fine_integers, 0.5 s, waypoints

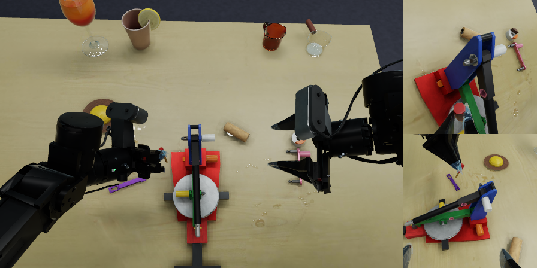R 377 -142 228, 12 86 -49, 98 -18 -8, 69. L 394 70 145, 42 -64 -64, -38 -76 52, 8. Camera 158 -11 746, 42 0 -91, -1 -100 0
37671,-14205,22833,-17528,-13936,-9451,6882,39404,6960,14495,23589,-3028,7152,802

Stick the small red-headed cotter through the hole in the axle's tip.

37688,-14208,22850,-17529,-13944,-9457,6987,41572,4422,17535,22116,-8001,9763,0
